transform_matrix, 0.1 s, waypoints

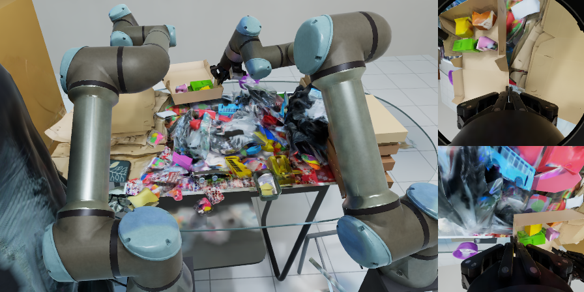R 784 64 148, 46 26 -85, -18 96 20, 3. L 894 301 127, 16 -37 -91, -14 91 -40, 3. Camera -465 227 784, 79 -10 -61, -13 -99 0
right matrix: -0.867 -0.182 0.464 0.784 -0.062 0.963 0.263 0.064 -0.495 0.199 -0.846 0.148; gripper: 0.003
left matrix: -0.976 -0.143 0.165 0.894 -0.196 0.906 -0.375 0.301 -0.096 -0.398 -0.912 0.127; gripper: 0.003

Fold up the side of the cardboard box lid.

right matrix: -0.866 -0.182 0.466 0.783 -0.062 0.963 0.261 0.064 -0.496 0.197 -0.846 0.148; gripper: 0.000
left matrix: -0.960 -0.098 0.261 0.890 -0.189 0.916 -0.353 0.297 -0.205 -0.388 -0.898 0.133; gripper: 0.000
